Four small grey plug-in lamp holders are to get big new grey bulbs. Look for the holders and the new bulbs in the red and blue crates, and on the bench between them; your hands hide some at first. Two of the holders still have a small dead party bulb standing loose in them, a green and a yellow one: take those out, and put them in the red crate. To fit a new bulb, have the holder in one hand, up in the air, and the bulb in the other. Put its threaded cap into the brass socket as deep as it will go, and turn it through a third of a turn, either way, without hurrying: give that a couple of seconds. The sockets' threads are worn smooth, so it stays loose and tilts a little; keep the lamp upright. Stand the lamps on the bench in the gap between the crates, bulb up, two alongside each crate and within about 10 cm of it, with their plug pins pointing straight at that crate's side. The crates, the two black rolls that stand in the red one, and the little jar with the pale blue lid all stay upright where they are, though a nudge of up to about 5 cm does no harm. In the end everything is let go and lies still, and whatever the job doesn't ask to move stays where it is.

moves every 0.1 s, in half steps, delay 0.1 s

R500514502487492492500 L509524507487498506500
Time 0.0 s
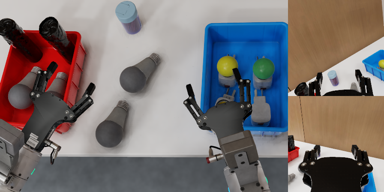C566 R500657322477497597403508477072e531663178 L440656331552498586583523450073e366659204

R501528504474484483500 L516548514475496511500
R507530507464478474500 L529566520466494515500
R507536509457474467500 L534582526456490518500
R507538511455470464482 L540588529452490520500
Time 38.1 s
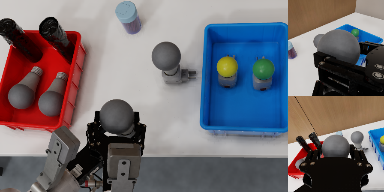C566 R458662311493523597405469500060e519666191 L460682313565533568573499431046e350635230

R502502500500500500514
R502502500500500500513
R500502500500500500512
hold
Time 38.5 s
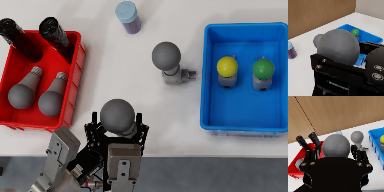C566 R458662311493524597405469500070e519666191 L460682313565533568573500431046e350635230

hold
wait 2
R502496488
R503494473
R501490460
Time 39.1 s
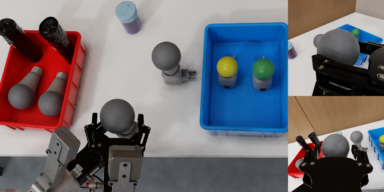C566 R459662309493523597405469500071e520666190 L460682313565533568573500431046e350635230

R500490452
R500494468 L495506511500498500490
R498498486 L490510519500496500490
R526508499496496497500 L484516532500492500490
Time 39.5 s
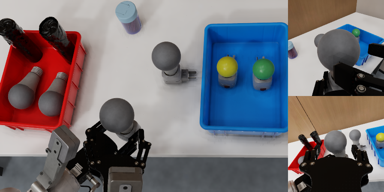C566 R459660303493523597405469500071e523666185 L459682314564533569573500432046e350635230

R552516499493494493500 L481520541500490498490
R579532522486494488481 L475528554500488498490
R582548542480492484481 L472534560498486500490
R592548557482492482488 L465538571498484500490
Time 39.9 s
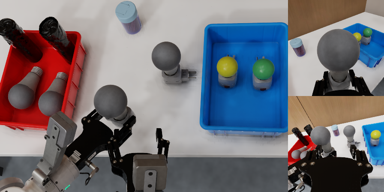C566 R469667305489533594403474497060e531663185 L455687323559533574578499438046e353637231

R592550557482492482500 L462538580500482500490
R594550556481492480500 L462538580500482500490
R590550557479490481500 L467534571500484500490
R592550557480490482500 L472528560500488500490
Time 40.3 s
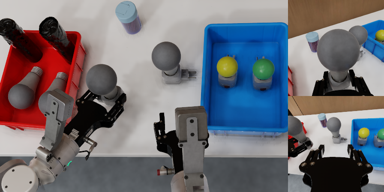C566 R485678315486548587401486492054e540658191 L447695338550534580585499448046e360639234

R592550557482492482500e526472545 L476524551500490500490
R583544550482494484500e518474544 L483524539500490500490
R570538545484494486500 L489528528500492500490e534516502
R551528538489496489500 L496534515
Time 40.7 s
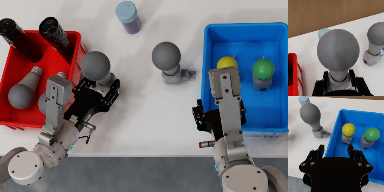C566 R502689325486561578401495486054e545652200 L443700348544533584589500454046e367641236

R536524528493496493500 L497540506
R519520524496496497500 L498534502
R517522522496498497500 L500526500
R509516519 L502520498
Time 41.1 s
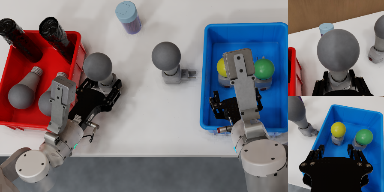C566 R509694330487566574401499484054e547649206 L442706349543533584589499455046e373644236

R502512514498500498500 L502516498
R499506508 L502508498500500500517
R496502502 L502504498500500500517
L502504498500500500515
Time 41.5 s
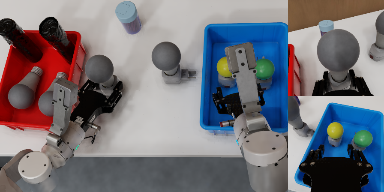C566 R510696333488567573401500484054e546648208 L442708349542533584589499455052e374644236

L502504498
L502504498
hold
hold
